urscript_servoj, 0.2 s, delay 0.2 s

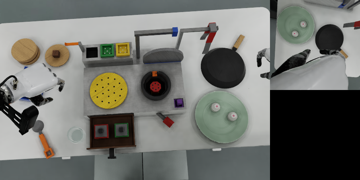R joints 43 -79 50 105 -88 36 -2, 393 -345 215, 6 18 -98, 98 15 9, 21, tips -1 127 192, 0 169 211, -15 120 159, -37 126 154, -58 132 150. L joints -98 71 22 -101 93 -12 -20, 370 241 169, -9 -16 -98, 72 -69 5, 28, tips 6 104 200, 7 167 213, 18 115 159, 40 119 155, 62 123 151. Camera 150 -4 866, 30 1 -95, -5 -100 -3
servoj([0.7532, -1.3745, 0.8764, 1.8344, -1.5319, 0.6258, -0.0377]) # right
rq_move(200) # right
set_thumb([-0.001, 0.127, 0.192]) # right
set_index([0.000, 0.169, 0.211]) # right
set_middle([-0.015, 0.120, 0.159]) # right
set_ring([-0.037, 0.126, 0.154]) # right
set_little([-0.058, 0.132, 0.150]) # right
servoj([-1.7068, 1.2437, 0.3763, -1.7558, 1.6295, -0.2027, -0.3438]) # left
rq_move(184) # left
set_thumb([0.006, 0.104, 0.200]) # left
set_index([0.007, 0.167, 0.213]) # left
set_middle([0.018, 0.115, 0.159]) # left
set_ring([0.040, 0.119, 0.155]) # left
set_little([0.062, 0.123, 0.151]) # left

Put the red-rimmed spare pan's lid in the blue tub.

rq_move(186) # right
set_index([0.000, 0.168, 0.211]) # right
servoj([-1.6121, 1.0130, 0.4081, -1.7492, 1.8240, -0.0017, -0.5399]) # left
rq_move(186) # left
set_thumb([0.006, 0.105, 0.200]) # left
set_index([0.007, 0.166, 0.213]) # left
